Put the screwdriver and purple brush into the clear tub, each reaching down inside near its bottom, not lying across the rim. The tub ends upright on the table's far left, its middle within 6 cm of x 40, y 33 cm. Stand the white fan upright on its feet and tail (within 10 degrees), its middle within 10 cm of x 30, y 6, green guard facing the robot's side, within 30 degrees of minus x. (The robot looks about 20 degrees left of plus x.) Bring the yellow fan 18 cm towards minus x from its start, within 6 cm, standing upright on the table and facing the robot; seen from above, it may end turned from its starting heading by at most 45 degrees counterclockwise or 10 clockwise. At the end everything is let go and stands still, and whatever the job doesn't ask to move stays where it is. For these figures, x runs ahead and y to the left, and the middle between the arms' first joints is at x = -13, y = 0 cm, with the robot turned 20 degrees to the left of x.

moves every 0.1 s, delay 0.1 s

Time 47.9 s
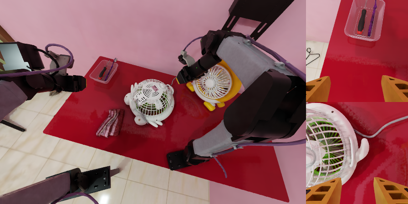C560 R548604340469594516585520549037 L426603330505572569600500493059

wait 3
R498505501499500501500
R495511501499500502500
R489523502497500505489
R483533504496500507489
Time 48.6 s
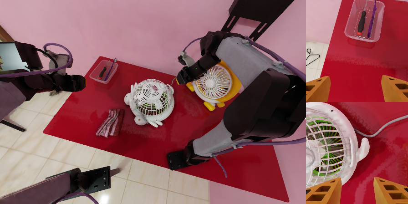C560 R547606339469594514585521549034 L426601329505571570600500493059

R481537508498501507492
R478535510500501506500
R479527511502501504500
R481520512503501503500
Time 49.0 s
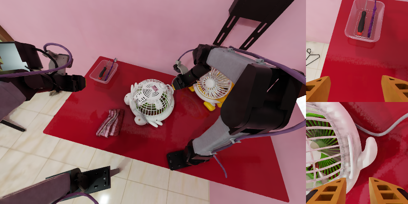C560 R545618339464593508584528547024 L426601329505571570600500493059

R486513511504501502500
R489508508503501502500
R492504506502501502500
R493502505
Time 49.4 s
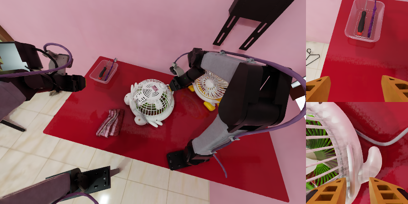C560 R541623341463592510583528548024 L426601329505571570600500493059

R493501503
R494501502
R494500502
R494500501
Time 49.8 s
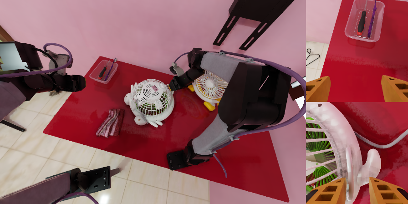C560 R541624342463592511583528548024 L426601329505571570600500493059

R494500501
R496500501
hold
hold
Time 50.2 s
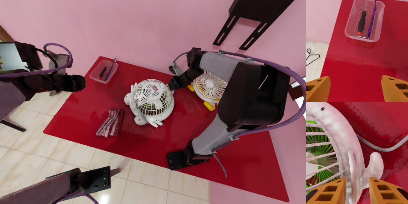C560 R540624342462592511583528548024 L426601329505571570600500493059

hold
hold
R499501499500500500476
R500501499500500500476
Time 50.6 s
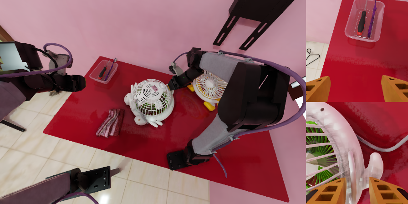C560 R539624342462592511583529548016 L426601329505571570600500493059

R501501500500500499492
R502500500500500499494
R502500500500500499494
R502500500500500499494
R503492503502499496494
R504483506504498494494
R508465515508496488494
